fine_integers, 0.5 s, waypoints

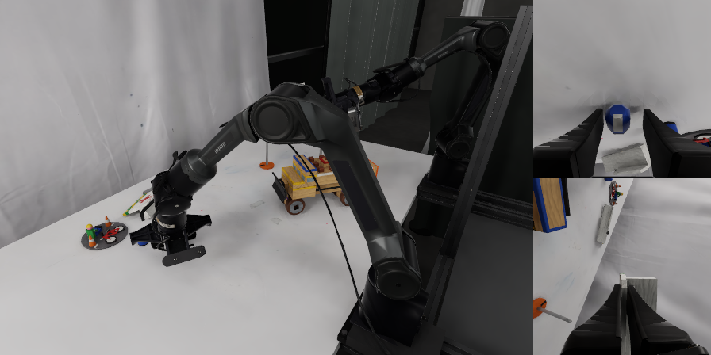R 343 -55 233, 71 63 -32, 16 30 94, 5. L 457 354 21, 44 -26 -86, 52 85 1, 41. Camera -47 715 497, 50 -73 -47, -83 -56 0
34312,-5538,23300,7764,20474,13977,502,45654,35436,2080,7180,25212,-1794,4121

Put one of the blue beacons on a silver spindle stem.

34294,-5574,23350,7589,20471,13942,0,45756,35121,2117,7183,25160,-1827,4244
